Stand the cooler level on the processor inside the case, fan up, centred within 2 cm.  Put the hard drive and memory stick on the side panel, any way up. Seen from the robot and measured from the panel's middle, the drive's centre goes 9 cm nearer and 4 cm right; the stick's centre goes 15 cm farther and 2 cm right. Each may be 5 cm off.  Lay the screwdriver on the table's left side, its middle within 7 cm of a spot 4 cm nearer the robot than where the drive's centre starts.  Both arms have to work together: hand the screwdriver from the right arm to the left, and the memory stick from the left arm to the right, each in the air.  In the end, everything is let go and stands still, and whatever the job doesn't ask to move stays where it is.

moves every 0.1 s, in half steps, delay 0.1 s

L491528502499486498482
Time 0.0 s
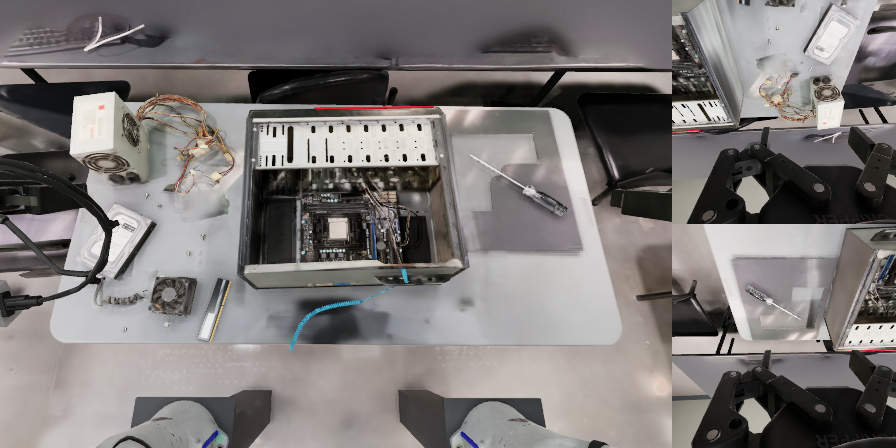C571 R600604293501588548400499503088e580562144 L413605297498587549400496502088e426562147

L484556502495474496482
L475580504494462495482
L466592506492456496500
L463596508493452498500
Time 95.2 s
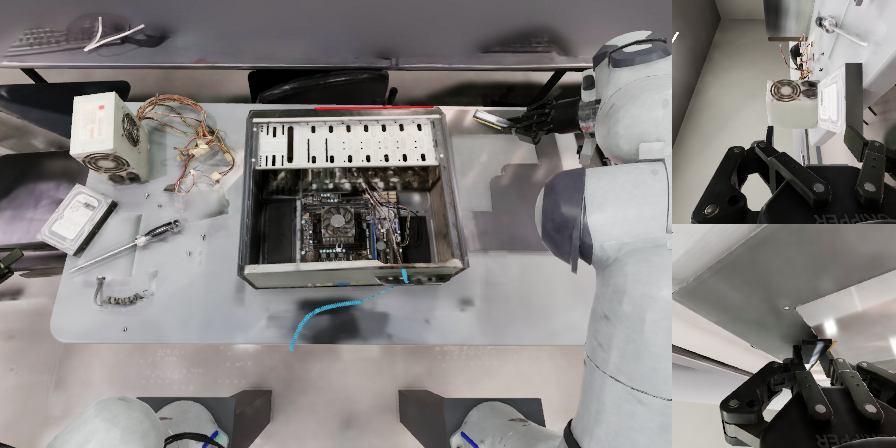C571 R616696382445576535447500415027e586587281 L336679303572500570500600500080e361588247

hold
hold
hold
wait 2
R499500498498500501529 L500522500
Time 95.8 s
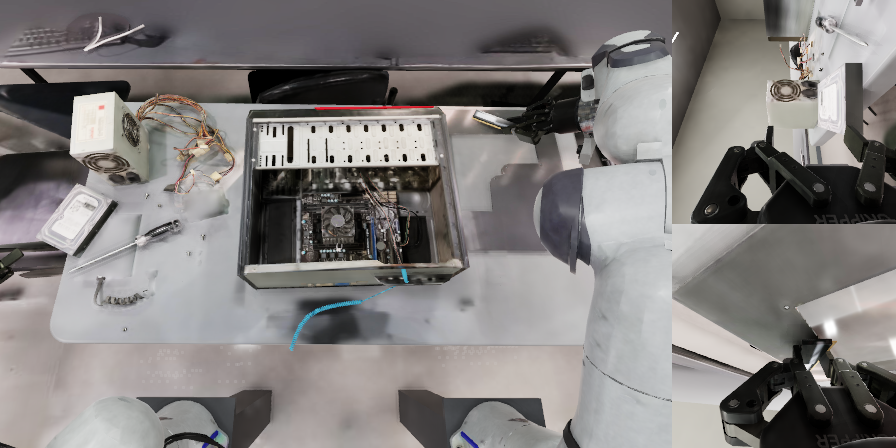C571 R615696383445576534447500415027e585587281 L336679303572500570500600500080e361589247

R499500498498500501529 L500544500
R499474498498500501529 L500570500
R499450498498500501521 L497590500
R496422498498500501508 L509596511
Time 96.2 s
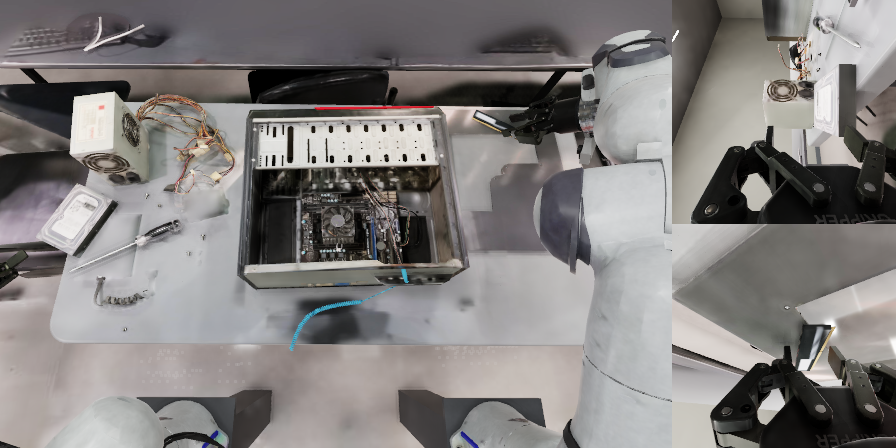C571 R616695383445576535447500415056e585586280 L336684303571500570502600499080e360592247

R494404495 L518590519
R490416487 L518566519
R491422479497494502500 L525542529502504506500
R492434471496494501500 L529524531502502506500
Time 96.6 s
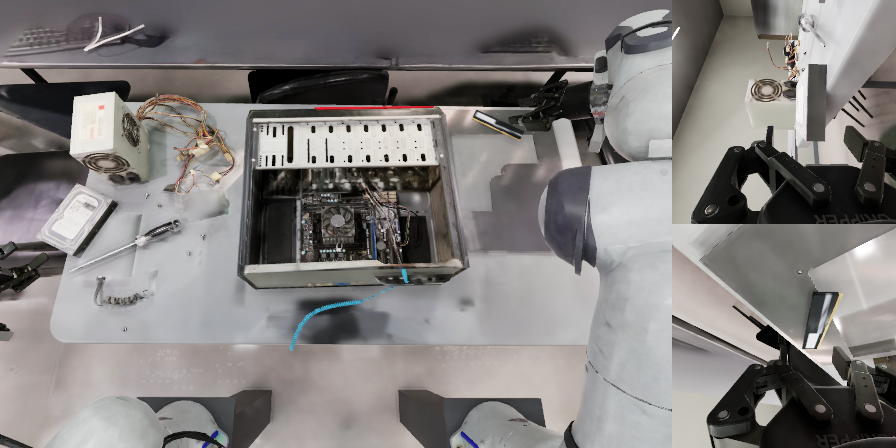C571 R616684386446575537445502416055e584582279 L339694305571498570504600499080e358599249

R493442468494494502500 L531514534501502507500
R491454466494496502500 L529514528499502508500
R490468465494496502500 L531514524499502508500
R490480465493496501500 L532512521499500508500
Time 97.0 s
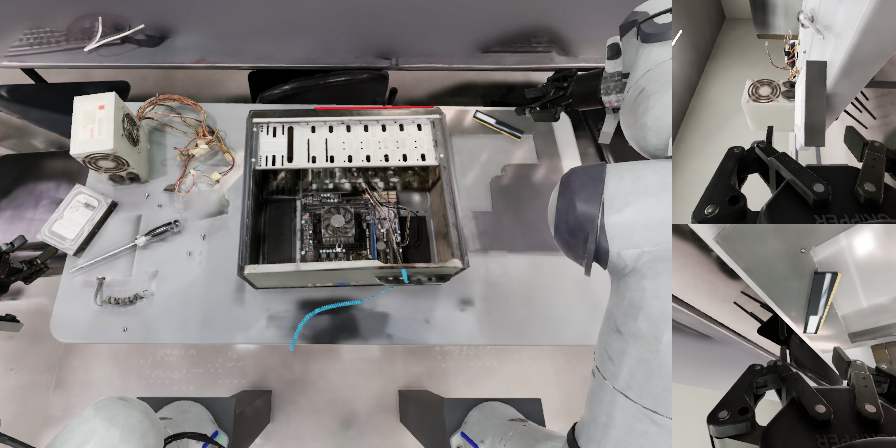C571 R617678387446575538445502416055e585579277 L342695310572497569503600500080e359600250

R490488465493494501500 L529510518498500507500
R490490465493494501500 L529510515498498507500
R491490466493494501500 L528508514498498507500
R491490466493496501500 L528506514499498508500
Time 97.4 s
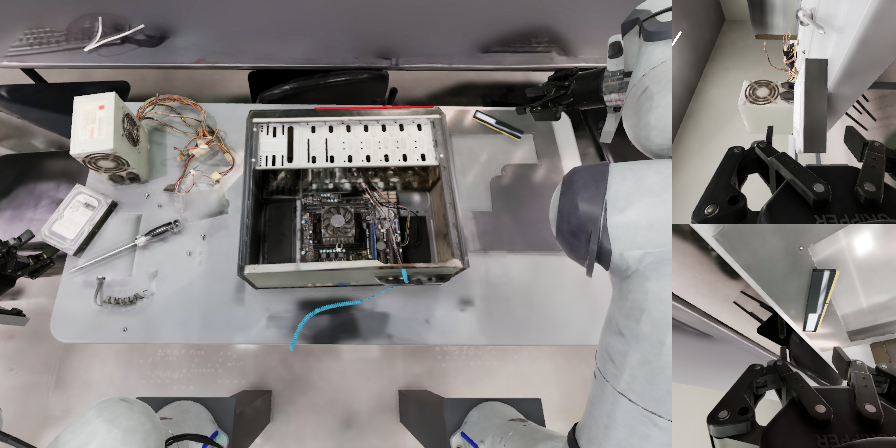C571 R616678387445575537446502416055e585579277 L344695312572497569504600500080e360600252

R491490466496496501500 L530504512499498508500
R491488466496496501500 L526502510499498508500
R493488468496494501500 L522500506499498508500e510472503
R491486469496494501500 L518500504499498508500e508472501
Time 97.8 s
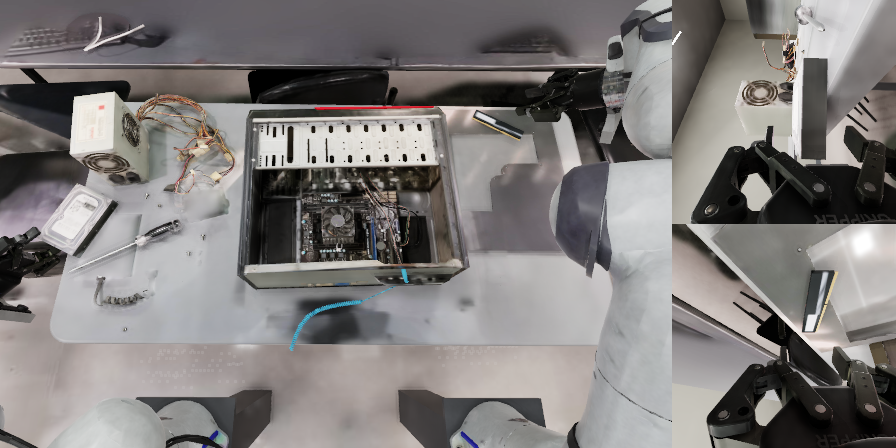C571 R616678386445575537445502416055e585579277 L346696314573497569504600500080e361600253

R491486469496494501500 L516498501499498508500
R491486469496494501500 L515496496501498507500
R491486469496494501500 L512494493501498507500
R491486469496494501500 L512494493501498507500
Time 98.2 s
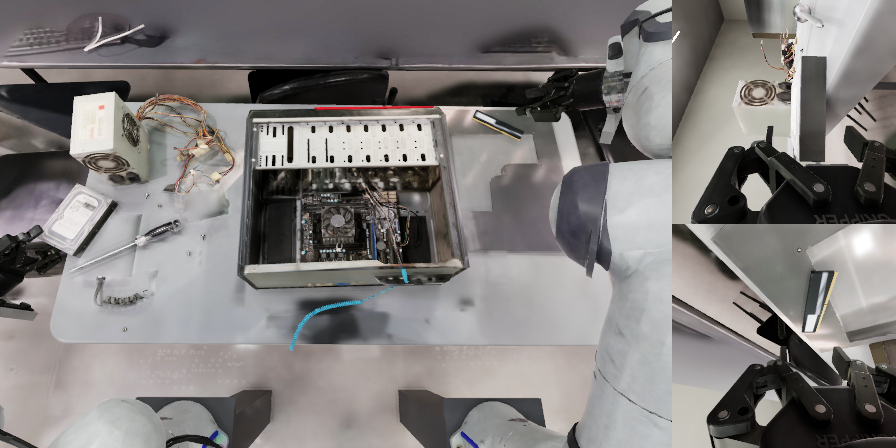C571 R616678386445576536446501416055e585578277 L346697315572498569503600500080e361600253

R492486473 L512494493501498507500
R492490481 L512494493499498506500
R493494491 L512494493499498506500
R495500494 L512494493
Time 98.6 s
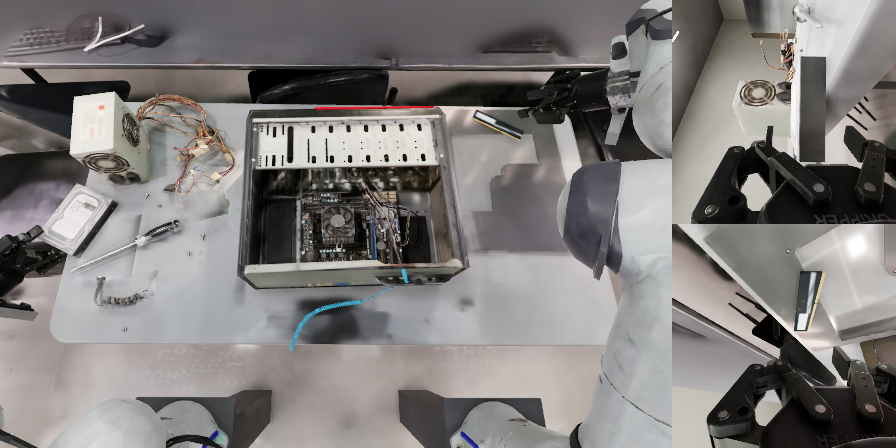C571 R616676383445576535447500415055e585576276 L346697315572498569503600500080e361600253

R496504498 L512496493
R498504497 L512498493
R499504498 L511498494
R499504498 L508498494
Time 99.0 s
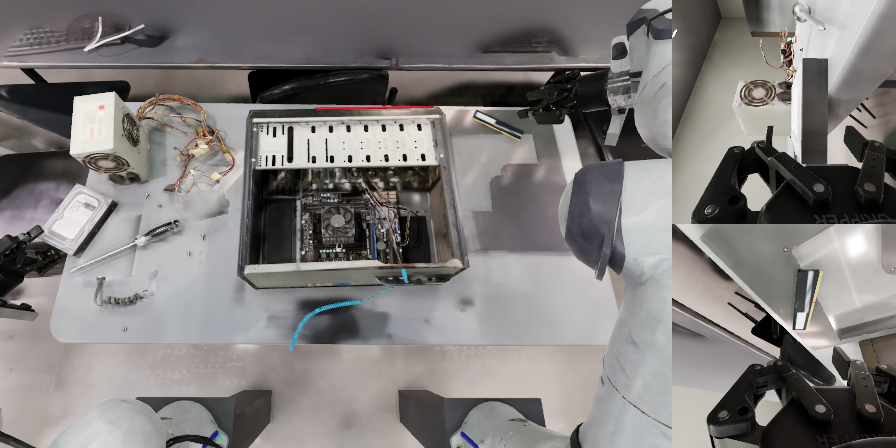C571 R615676383444576534447500415055e585575275 L347696315571499570502600500080e361598253

L506498495
L505500496
L505502496
L505504496
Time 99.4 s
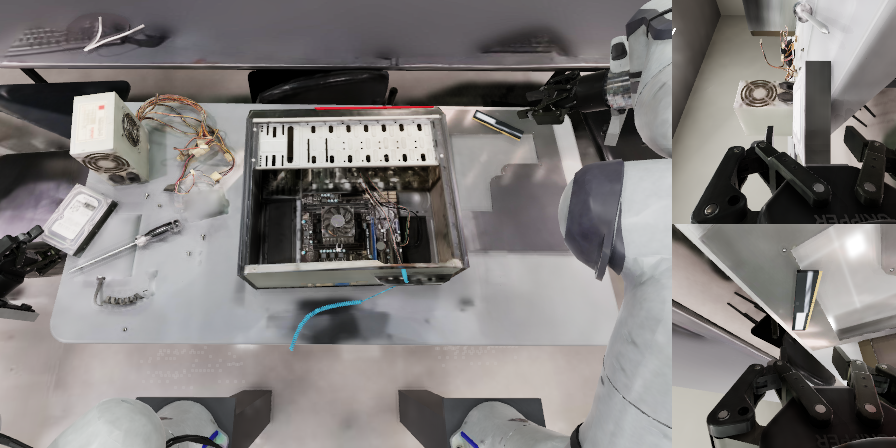C571 R615676382444576534447499415055e585575275 L347695315571499571501600500080e361597253

L504504495
L502504496
R504500502
R504500502
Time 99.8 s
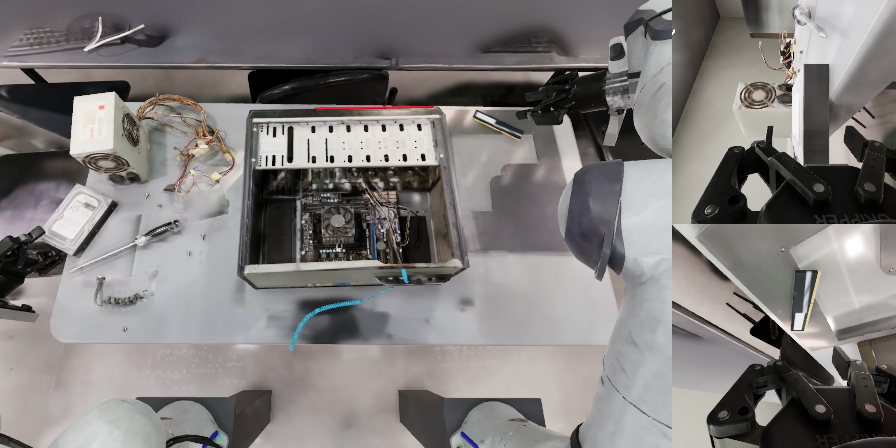C571 R615676382444576534448499415055e585575275 L348696314571499570501600500080e361597253

R504500502
L500500500500502503460
L498500501501502502460
L498500501500502500460
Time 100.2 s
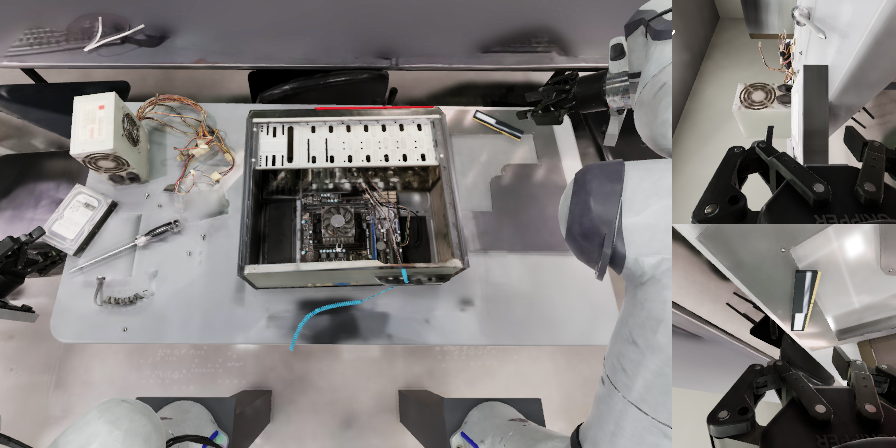C571 R615676382444576534448499415055e585575275 L348696314572500570500600500065e361597253

L498500501500500500460
L498500501500500500460
L498500501500500500461
L500500500500502500475
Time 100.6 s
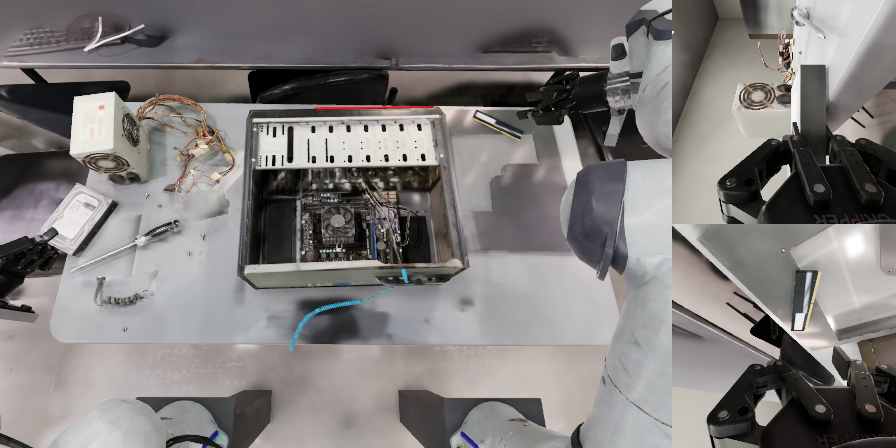C571 R615676382444576534447499415055e585575275 L348696314572500570500600500025e362596253

L500500500500502500475
L500500500500502500475
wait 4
L499478498
L499456496
L499432493
L499408493
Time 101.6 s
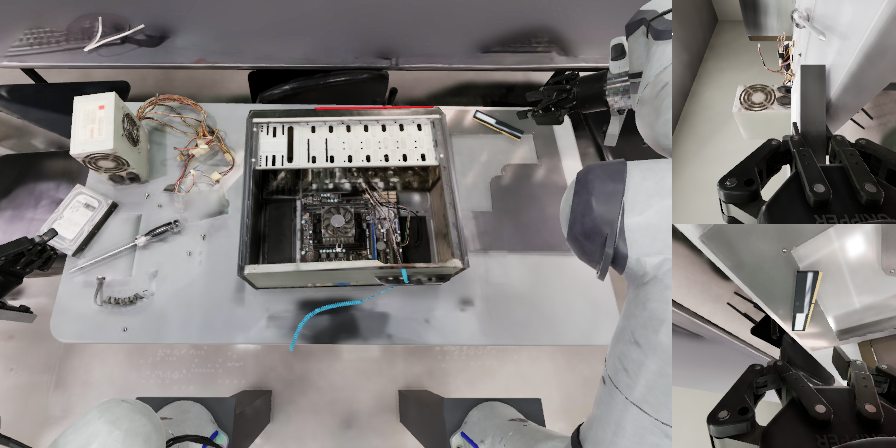C571 R615676382444576534448500415055e585575275 L347695313573501568499600499025e362594252

L502394493
L507388492501496494490
L511410494501496492490
L512436496501496492490
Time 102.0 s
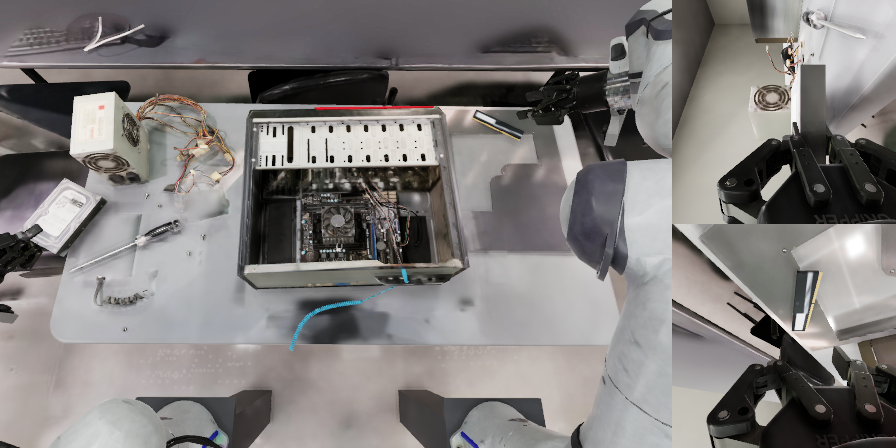C571 R615676382444576534448500415055e585575275 L346684312573503568496600500025e364587251

L512458499500496490490
L510472500500496490490
L507476499500498490490
L504476502499498493490
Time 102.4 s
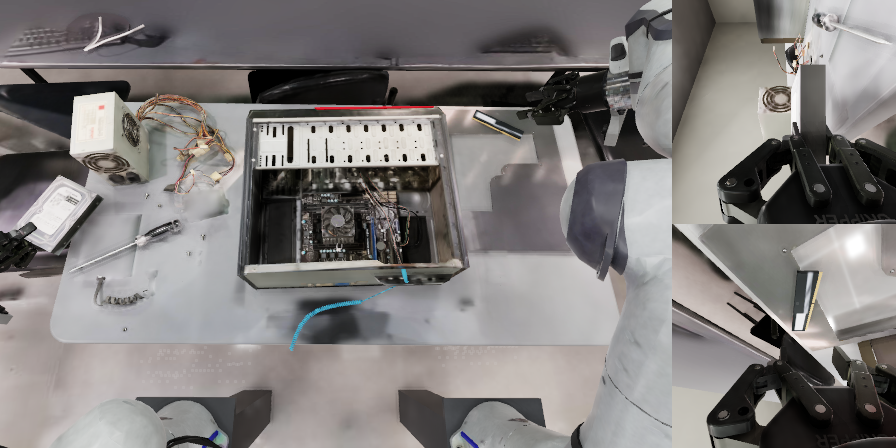C571 R615676382444576534448500415055e585575275 L348682312573502569497600500025e365584250

L502474503499498493490
L501474502499498493490
L501474502499498493490
L501474502499498493490
L501474502501498492490
L501474502501498492490
L500476503501498494490
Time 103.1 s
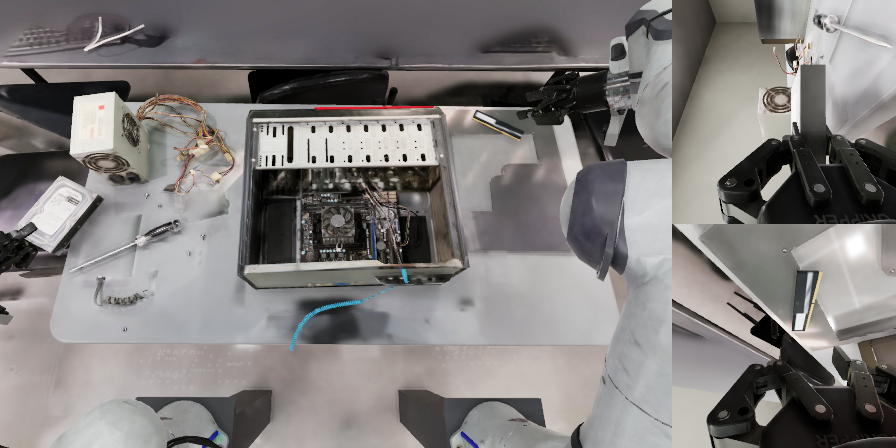C571 R615676382444576534448500415055e585575275 L348681312573502568498600499025e365584250

L500478503501496494490
L500478503501496494490
L501478504501496494490
L501478504501496494490
R493482491494504505515 L513456497501498494490
R484466479489508511515 L524434492498500494490
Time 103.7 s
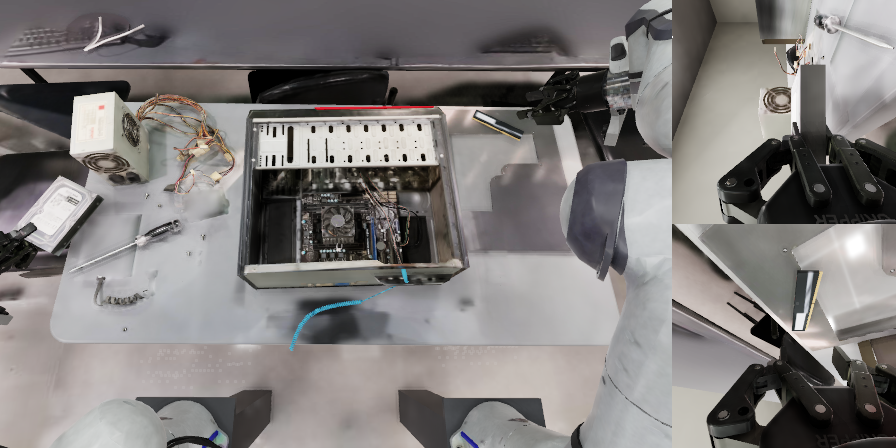C571 R615676382444576534448500415055e585575275 L348681311573502568498600499025e366582250

R475446468483512518515 L536410485495502494490
R467430457477514523500 L545396480495502494490
R462422448475516527500 L551388478495502494490
R461422444475518527500 L553388477495500494490
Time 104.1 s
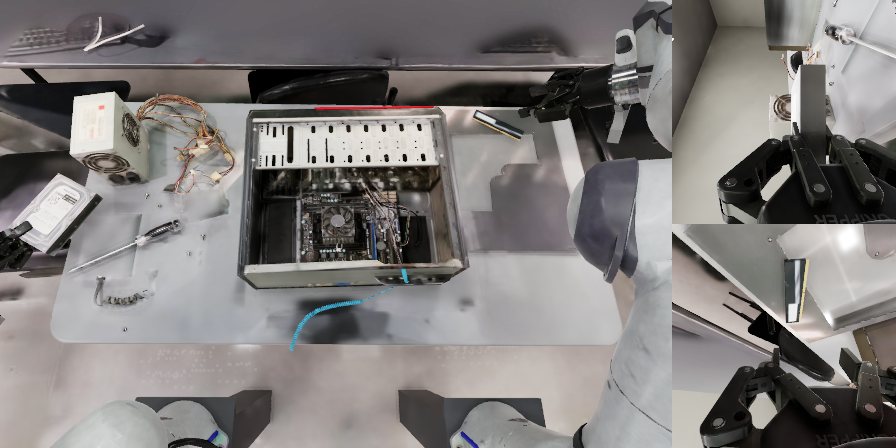C571 R612669380441574531444490418070e585572273 L353671309575503566499600497025e371574249

R462424441474518528500 L553390477495500494490
R458426439474518528500 L553394477494500495490
R455428439474518528500 L555398480494500495490
R453430440474518528500 L558400483495500496490
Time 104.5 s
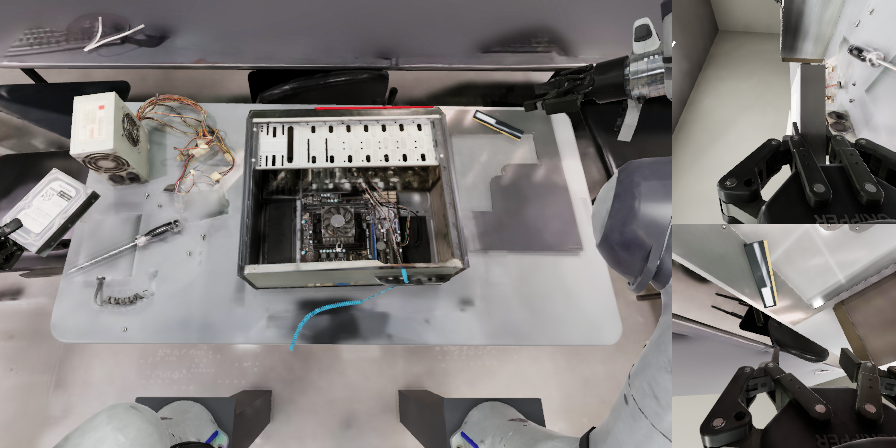C571 R608659375434570528440474424070e586565268 L360658305577504564500600494025e378563245

R449432438474518528500 L563406487495500496490
R445434439474518528500 L565410490493498498490
R439438438474518528500 L571416493493498498490
R434442437474518528500 L576420497493498498490
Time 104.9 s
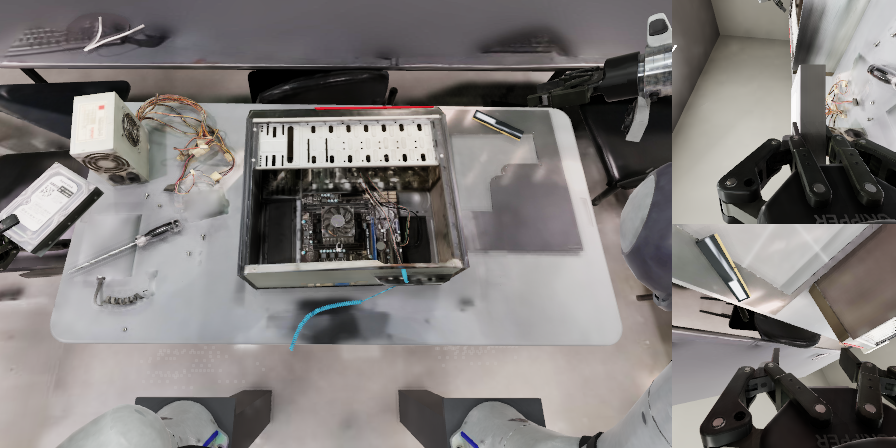C571 R603650369428564526439459432070e586559263 L370647303578505562500600491025e387552239

R431446437472518526500 L581426500493498498490
R428448437471518528500 L582432505493498498490
R425452436471518528500 L585438508495498496490
R425454436474518528500 L586442509496498498490
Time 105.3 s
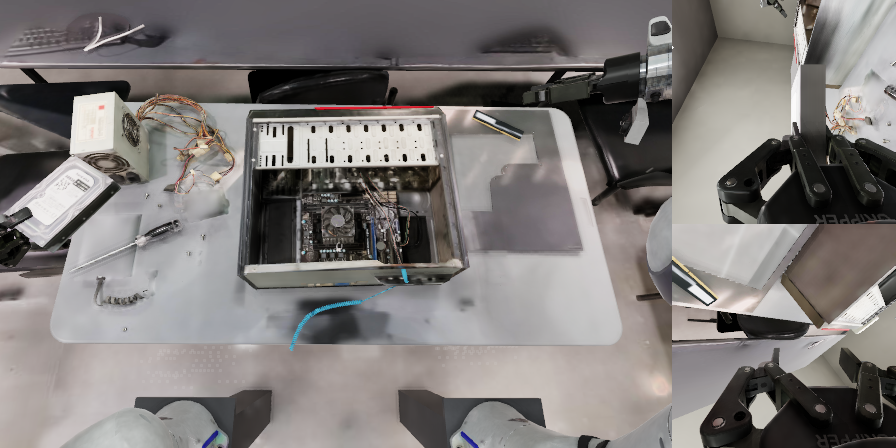C571 R595643363423559525440445443070e585554257 L382640303580507560501599488025e397544232

R423458436474516528500 L587448514496498498490
R421460437474516528500 L588452518
R419464441474518528500 L587456524496496498490
R416466444476518528500 L586458529498496497490
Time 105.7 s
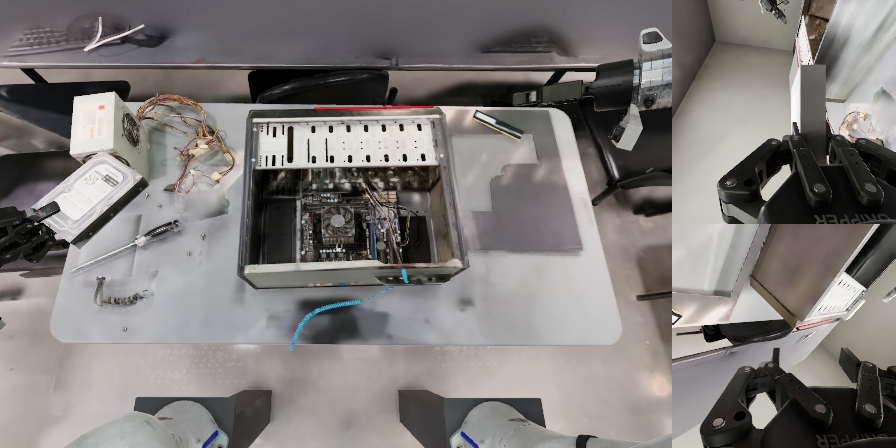C571 R585639356418553523443432454070e584549251 L397637304582509557500599486025e405539225

R414468448476518528500 L583458535498494497490
R413470453478520527500 L581458539499492496490
R414470458478522527500 L580458542499492496490
R414470461479524529500 L579458540499490496490
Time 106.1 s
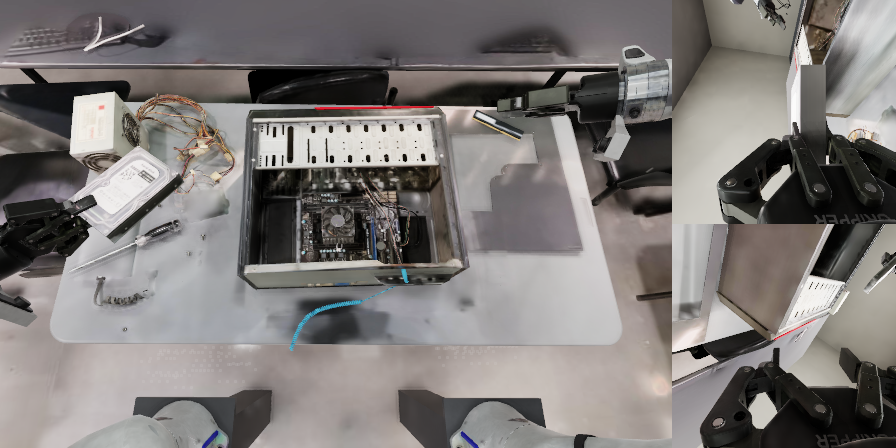C571 R575637349415548521448422464070e584545244 L411636306583510555499599484025e412537218

R414470461479524529500 L579458540499490496490
R414470461479524529500 L581456539499492496490
R414470461479524529500 L581456539498492494490
R415468462478524530500 L579454540498492494490
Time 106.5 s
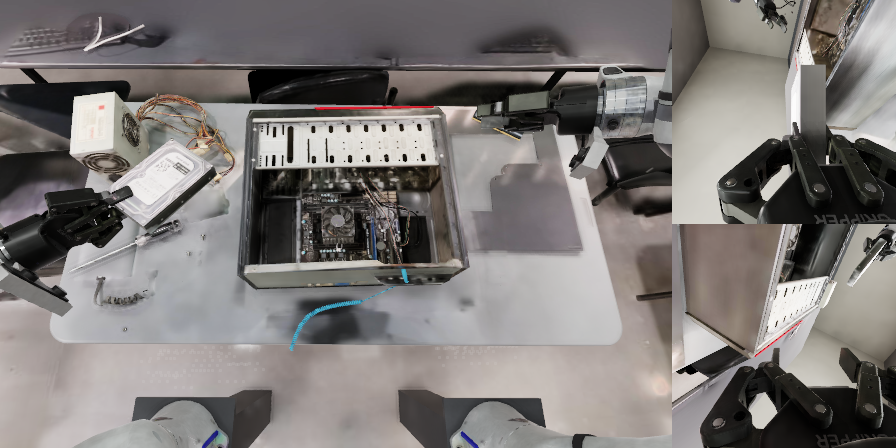C571 R564635344412541523454415476070e584541237 L425635309583511554498598482025e418535213

R417468461478524530500 L579454540499492496490
R418468460478524530500 L579454540501492494490
R420468458478524530500 L579454540501492494490
R420468458476524528500 L579454540499492493490
